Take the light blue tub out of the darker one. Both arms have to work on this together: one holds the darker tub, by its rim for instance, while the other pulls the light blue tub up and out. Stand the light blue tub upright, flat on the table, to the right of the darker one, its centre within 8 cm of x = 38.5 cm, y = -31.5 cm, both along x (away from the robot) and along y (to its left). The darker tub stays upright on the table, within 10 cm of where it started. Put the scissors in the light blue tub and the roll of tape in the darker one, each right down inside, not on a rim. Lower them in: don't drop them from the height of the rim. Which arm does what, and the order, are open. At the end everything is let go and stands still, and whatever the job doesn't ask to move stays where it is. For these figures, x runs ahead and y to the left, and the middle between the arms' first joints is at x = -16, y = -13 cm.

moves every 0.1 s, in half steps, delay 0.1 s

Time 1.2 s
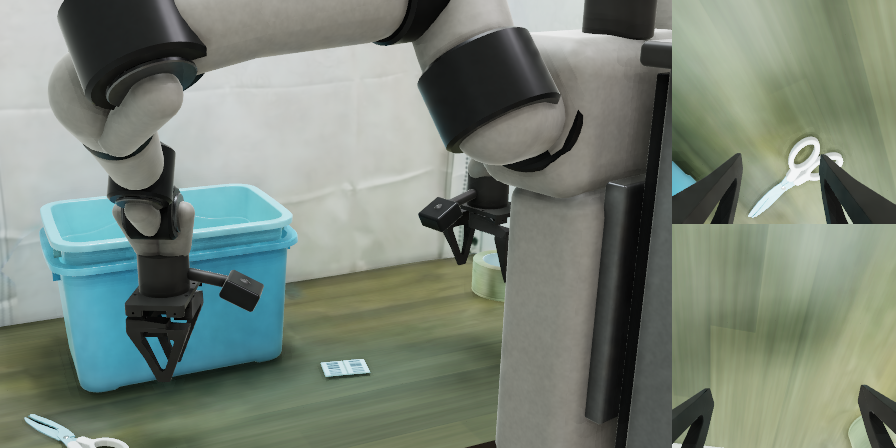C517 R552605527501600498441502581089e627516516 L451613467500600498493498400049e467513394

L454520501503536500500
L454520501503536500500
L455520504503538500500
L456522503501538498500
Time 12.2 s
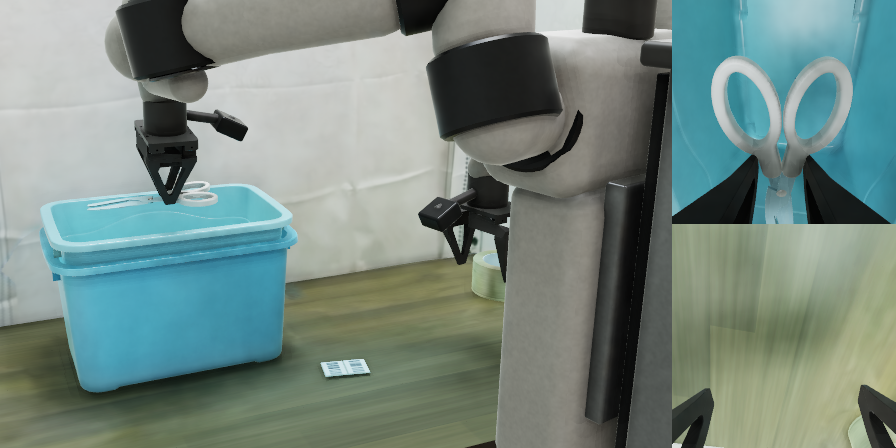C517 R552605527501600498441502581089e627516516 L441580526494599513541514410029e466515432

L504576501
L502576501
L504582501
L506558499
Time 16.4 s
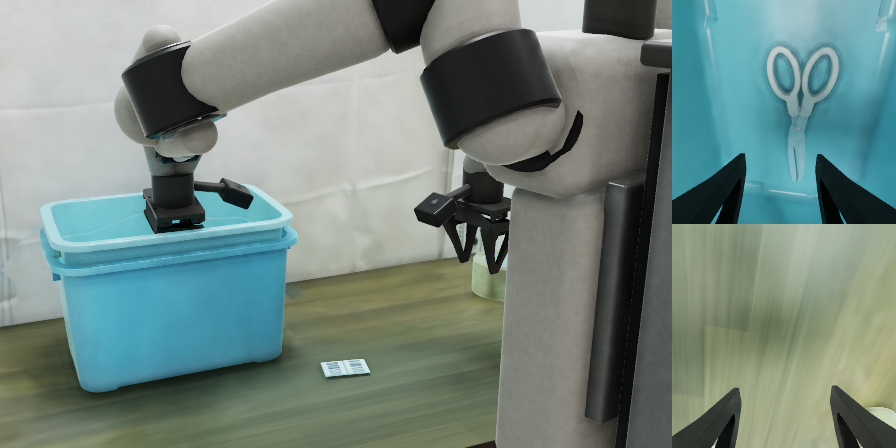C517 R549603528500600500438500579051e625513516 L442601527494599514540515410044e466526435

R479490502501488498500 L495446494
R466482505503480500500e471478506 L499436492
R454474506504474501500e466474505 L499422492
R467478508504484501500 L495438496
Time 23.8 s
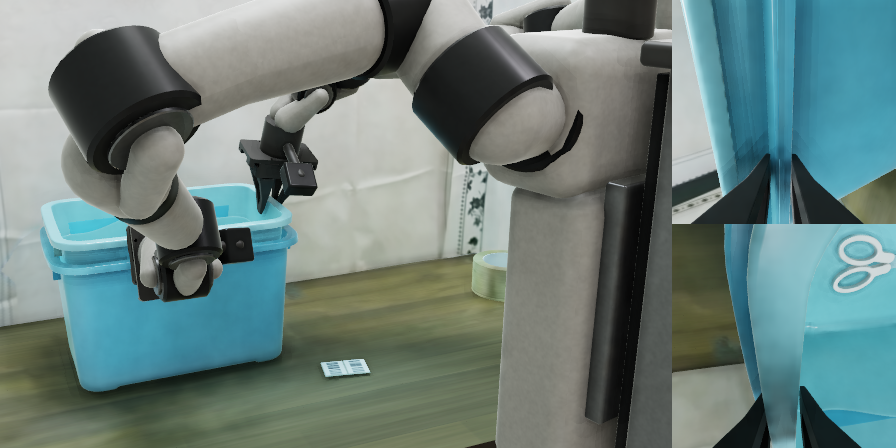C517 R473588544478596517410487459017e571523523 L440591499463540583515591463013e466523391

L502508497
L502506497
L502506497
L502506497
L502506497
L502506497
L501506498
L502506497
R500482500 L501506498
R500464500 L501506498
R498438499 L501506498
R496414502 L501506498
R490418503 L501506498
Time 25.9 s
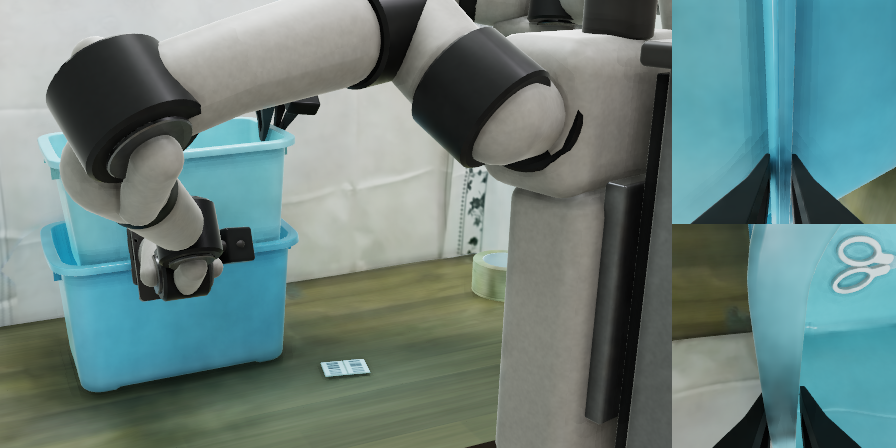C517 R474559545480597517409488460017e572510521 L440591499463541583516591462013e466524390

R503434500 L501506498
R518434503e508454486 L501506498
R517426507e510448483 L501506498
R534440525504502505490 L501506498
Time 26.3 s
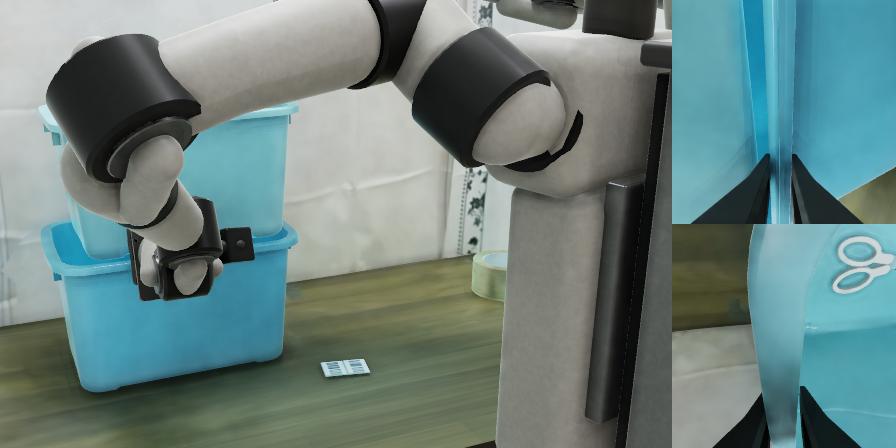C517 R476549546480597516409488459017e574504520 L440591499463541583516591462013e466524390

R550468527 L501506498
R542488521 L501506498
R543488522 L501506498
R549486518 L501506498
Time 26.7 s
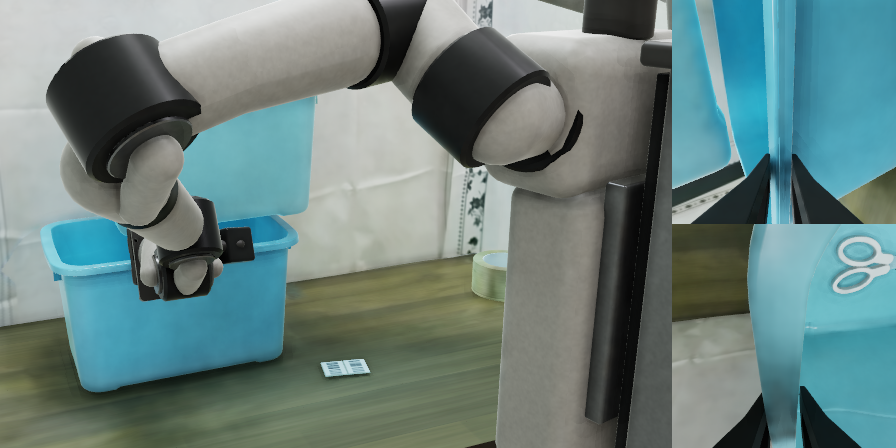C517 R486544552481596518409489461017e580500520 L440591499463541583516591462013e466524389

R538488513498496506490e535482496 L501506498e499512494
R546488526e536482494 L501506498500500500514e499512494
R551484525 L501510496500498500510
R543478519 L502506497500498500508
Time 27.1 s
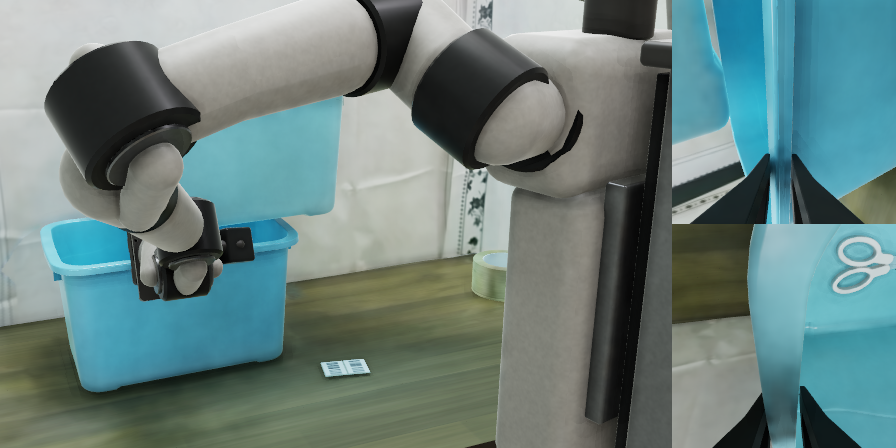C517 R495545556480597517409488459017e587498520 L440592499463542583516591462018e466525389

R545482523
R549486521
R547488520
R553490526 L504494495
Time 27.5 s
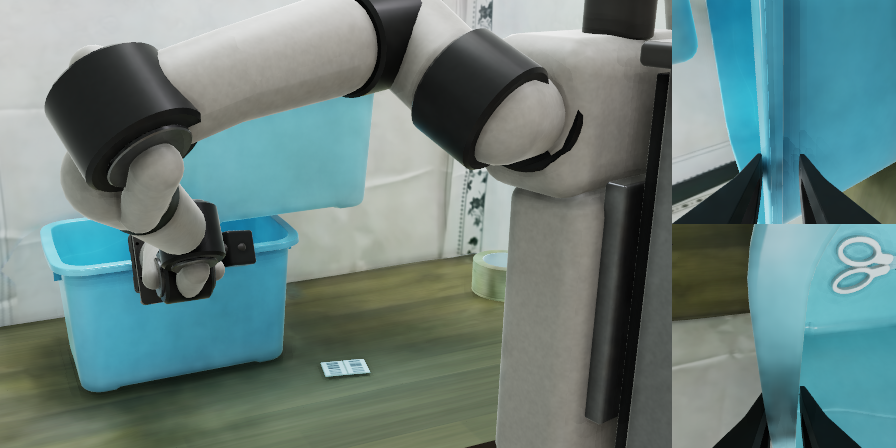C517 R506544561479596517410488459017e595497519 L440592499462542583517591461023e466525389

R557492527 L508490486
R560490529 L507486480
R561488532 L507478478
R561486532 L508472476
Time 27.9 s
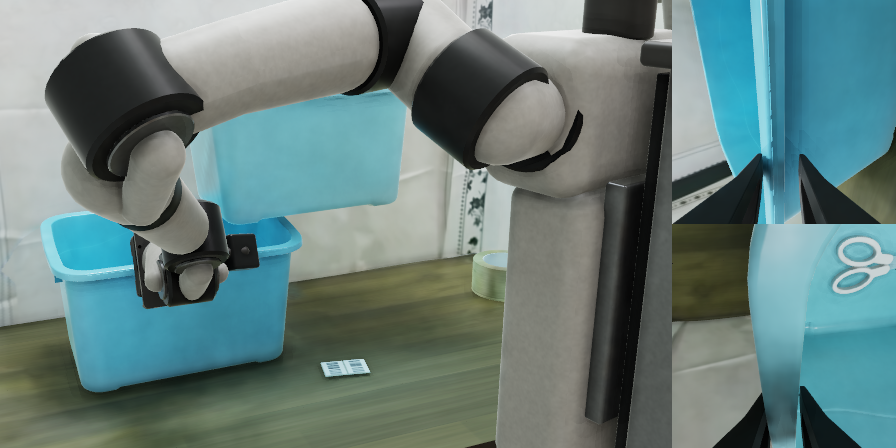C517 R519545567480597517410488459017e602497519 L442593495463544582517590459023e467522387

R562486533 L507466473506500502500
R541488525 L501468488508500503500
R538490523 L498466499508500506500
R542488524 L500464503509502504500
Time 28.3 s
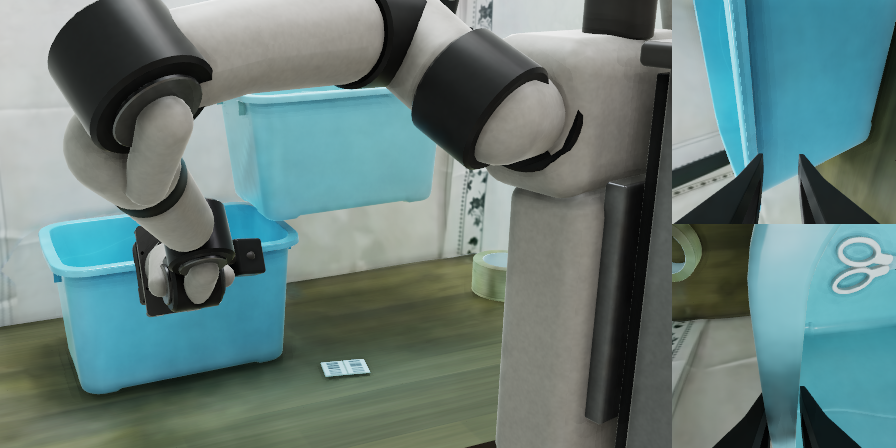C517 R531546573480597517409489459017e608497518 L445593489463546580519589458022e469517384

R558490530 L501464498509502504500
R544490527 L496468502508500506500
R538502523 L497470510509500504500
R539512521 L497472515509502504500
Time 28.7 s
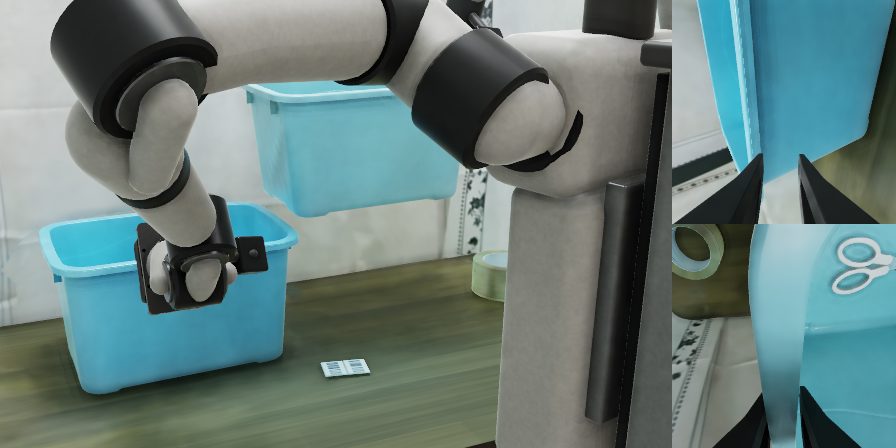C517 R541546578480597517409489460017e612498518 L446591487463546581518589457022e470515383

R542518521 L493472512509500504500
R543534522 L493474512509500504500
R530546517 L493474512509500504500
R509532504 L496482509506502505500
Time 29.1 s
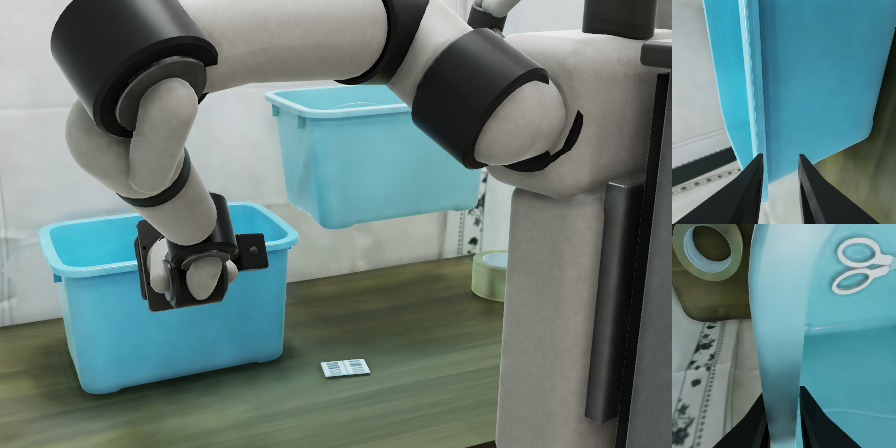C517 R550553583480596517409488459017e615502518 L445590487463545581518589459022e470515383

R502538501 L498488506
R495544504 L499492504
R493534502 L499494504
R497542500 L500496503
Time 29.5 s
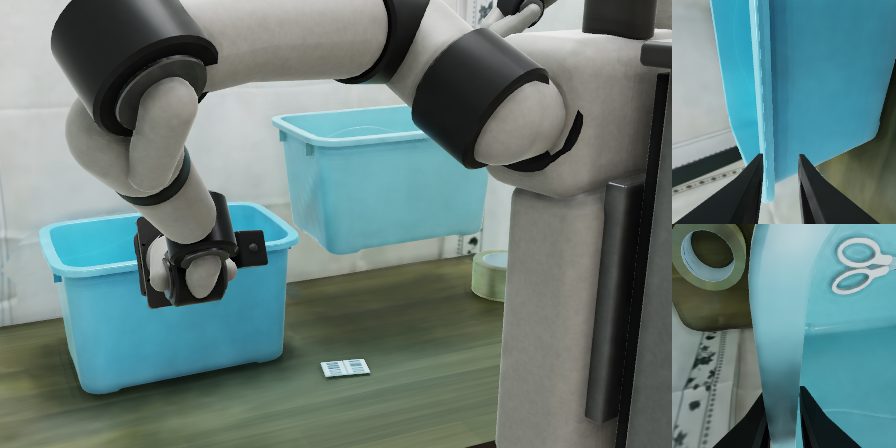C517 R552564583480597516410488459017e618507519 L445589487463543582517590460022e470515383

R492546501
R488538499
R490546497
R489550502
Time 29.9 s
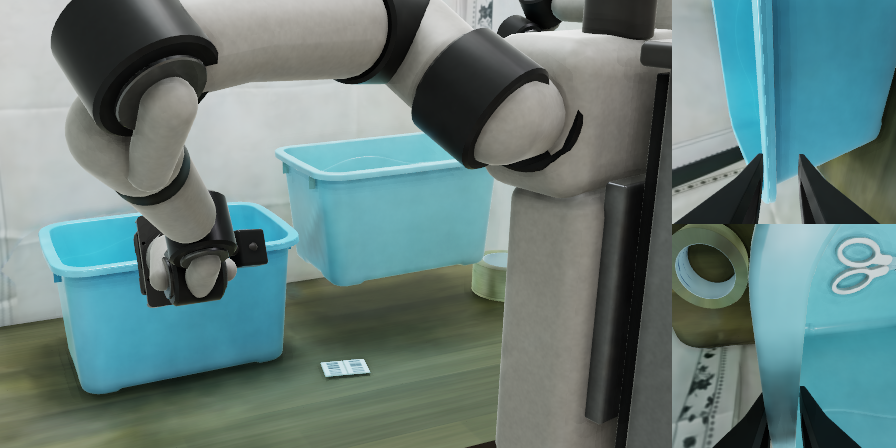C517 R553575583480597516410488459017e620512520 L445589488463543582517590461022e470514384

R489546502 Le504494508
R490550497 Le504492508
R486552499 L498496506
R486542499 L500492510
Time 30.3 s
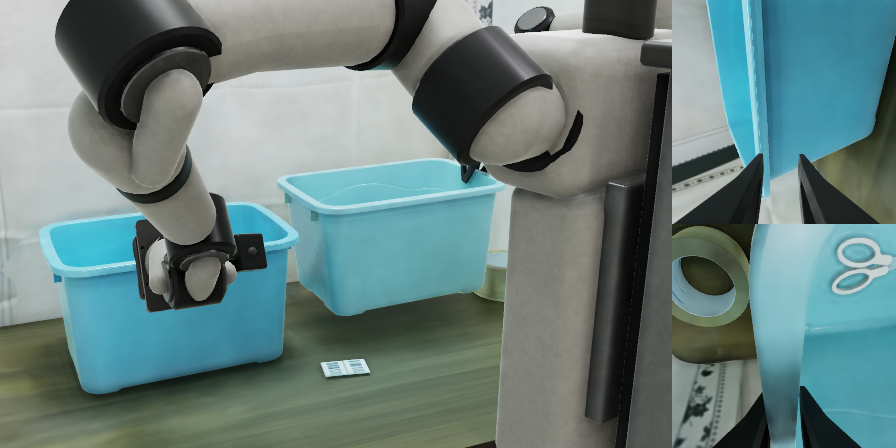C517 R553588583480597517409488459017e620517521 L445589487462543582517590460022e470514384

R486534499 L504506498
R480524500 L504508495
R477520501501498506490
R481518499 L496498502
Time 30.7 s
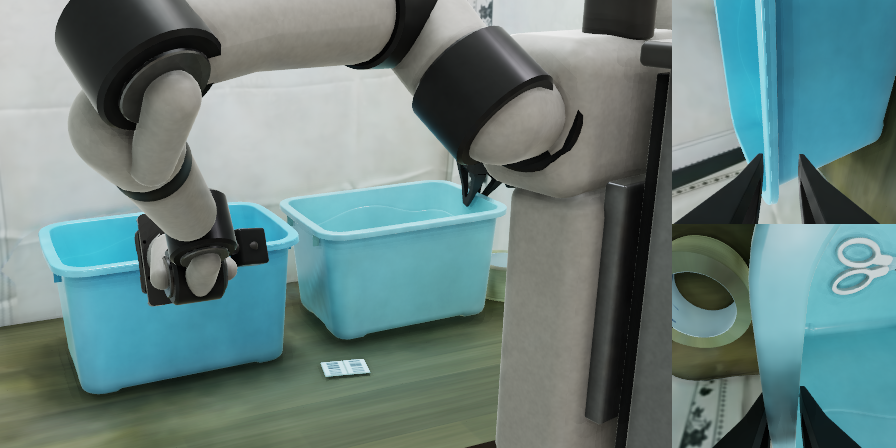C517 R554596583480597516409488460017e620521522 L445588488463542583517591461022e470514384

R484508498
R488502499
R491502499500500503532
R490500500500500503532
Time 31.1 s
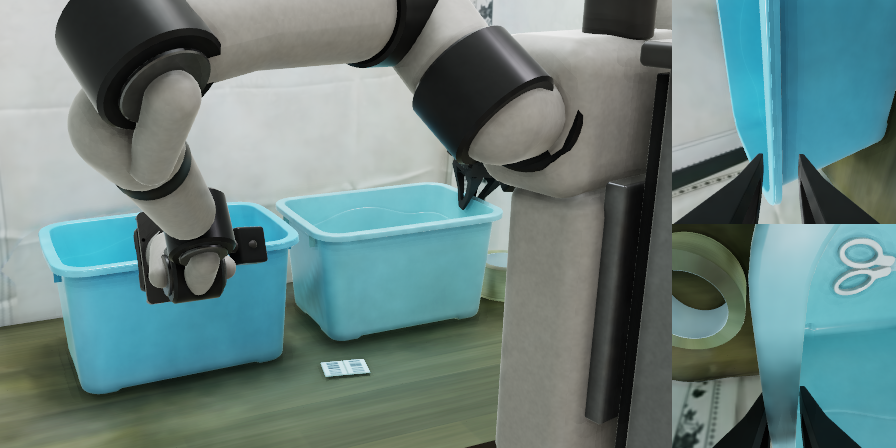C517 R553597583479596517410488459019e620522522 L445588488463542583516591461022e470514384

R490500497500500503527
R491498499502500501507
hold
hold
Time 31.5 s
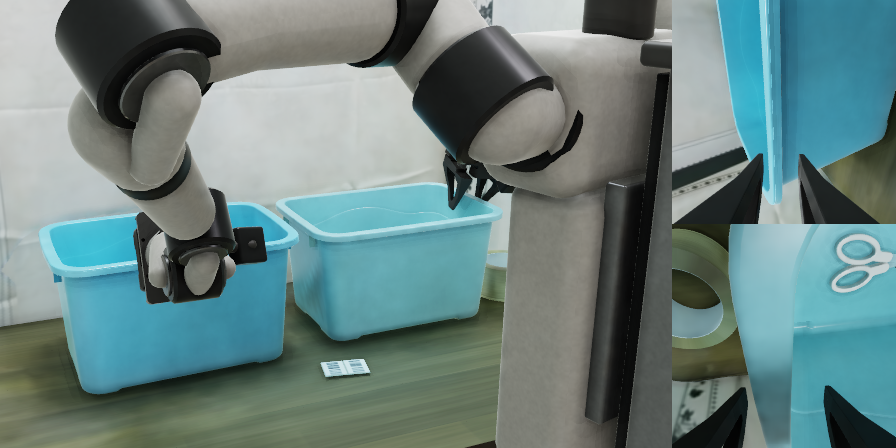C517 R552598583478596517410487459047e620522522 L445588488463542583516591461022e470513384

hold
R505484496
R509466494
R520452497498502496500
R526448502496504492500
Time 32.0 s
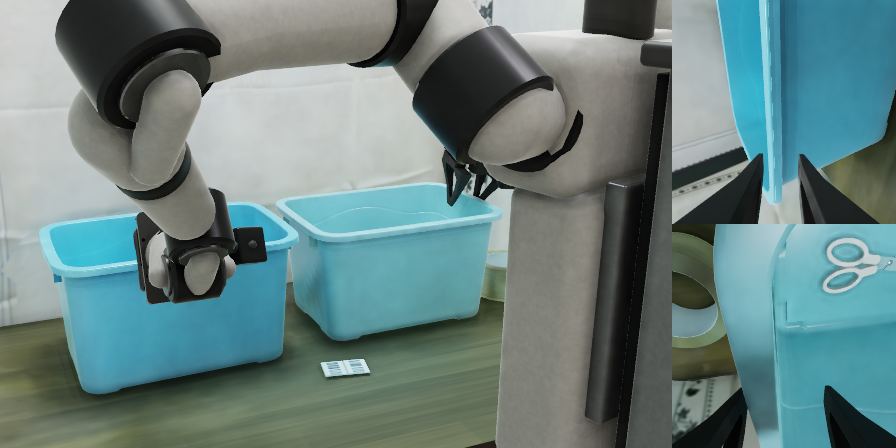C517 R551594582477596516410486459047e620520522 L445588488463542583516591461022e470514384

R524456501496504492500
R519478501496504495500
R522488504494506491500
R528490506491508486500
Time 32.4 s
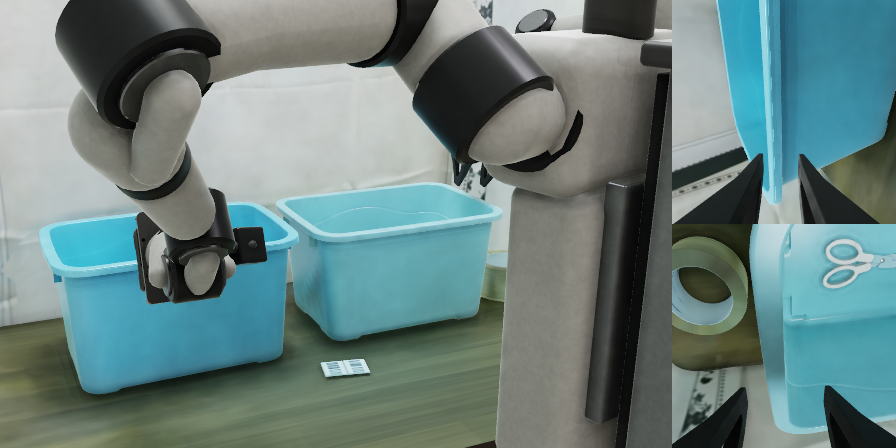C517 R555587582481597514408488462047e620516521 L445588488463542583516591461022e470514384

R519486504489508487500
R506486502491504491500
R504492501495502494500
R507496500495502494500
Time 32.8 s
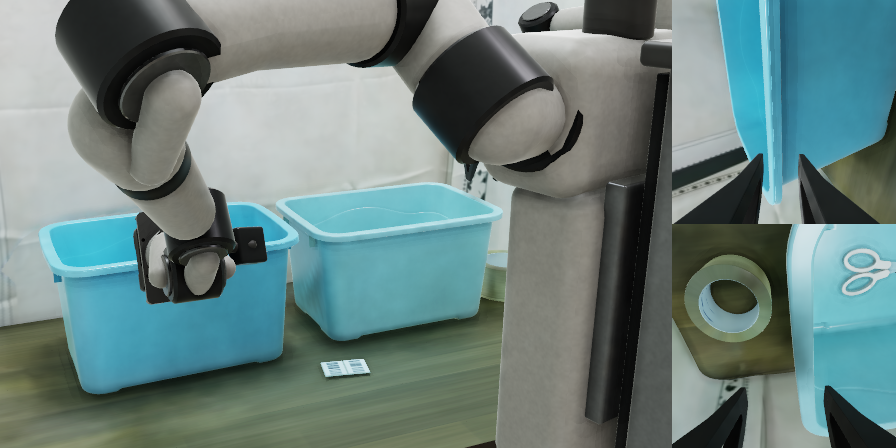C517 R559585583490599509406493467047e617515522 L445588488463542583516591461022e470514384

R510494500495504494500
R509492501495504494500
R509492501495502494500
R507494500495502494500
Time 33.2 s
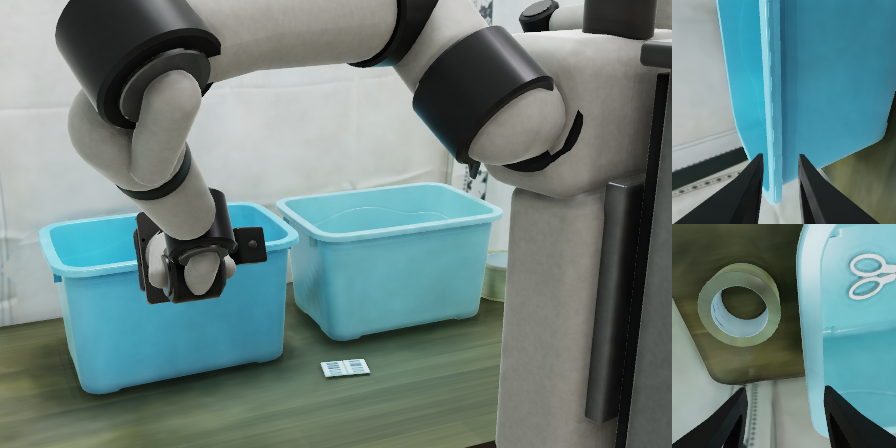C517 R561584583494600505405495470047e614514523 L445588488463542583516591461022e470514384

R503496500
hold
hold
hold
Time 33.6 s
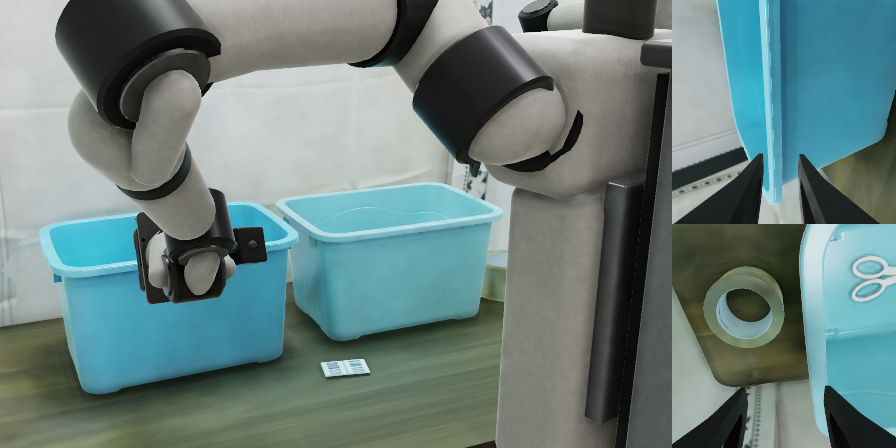C517 R561584583495600503405497470047e612514523 L445588488463542583516591461022e470514384

hold
hold
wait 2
R502502501500502500500e500498500
R505506504500510500500e505494496
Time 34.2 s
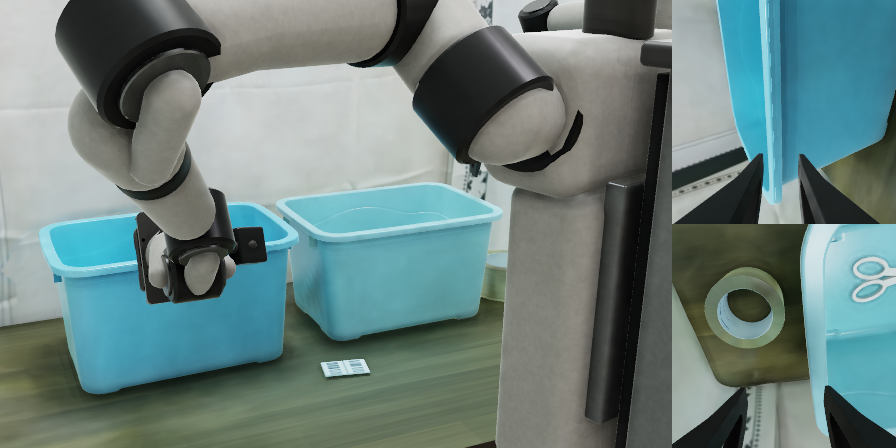C517 R561584583496600503405497470047e613513523 L445588488463542583516591461022e470514384

R508510506502522501500e510488493
R517514510504530501500e518482486
R532516514506538499500e525478483
R540516517507542500500e527476480
